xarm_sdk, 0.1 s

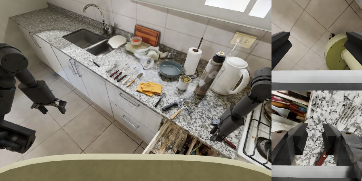R 384 -387 50, -2 2 -100, 92 -38 -2, 24. L 466 411 124, -2 -1 -100, 2 -100 1, 78. Base. Camera 117 -1 688, 66 1 -75, 1 -100 0
right.set_servo_cartesian([383.7, -387.1, 50.4, -178.7, -0.9, 67.6])
right.set_gripper_position(267)
left.set_servo_cartesian([465.6, 410.6, 123.7, 179.5, 1.3, 1.4])
left.set_gripper_position(850)
base.move(0.0, 0.0, 0.0)

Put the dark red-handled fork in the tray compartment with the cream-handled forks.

right.set_servo_cartesian([391.1, -427.1, 54.1, -179.7, -0.1, 52.5])
right.set_gripper_position(288)
left.set_servo_cartesian([465.7, 410.6, 123.7, 179.5, 1.4, 1.4])
